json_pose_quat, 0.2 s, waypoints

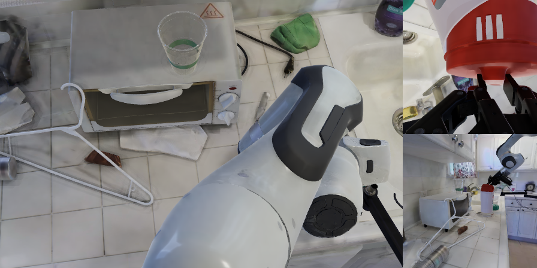R 551 -352 262, 72 -29 -63, 62 69 38, 29. Camera 129 -67 1076, 46 -6 -89, -12 -99 0
{"arm": {"position": [0.551, -0.352, 0.262], "rotation": [0.431, 0.394, 0.811, 0.028], "gripper": 0.029}}

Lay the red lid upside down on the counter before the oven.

{"arm": {"gripper": 0.004}}
